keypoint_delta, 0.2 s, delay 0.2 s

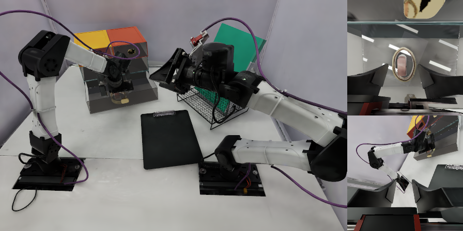R -44 340 567, -79 12 60, 47 74 47, 50. L -277 599 869, -24 70 67, 94 -1 35, 90. Camera 637, 0 65 76, 100 0 0

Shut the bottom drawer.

R500500500502503502498497498 L509435474502497505494498502
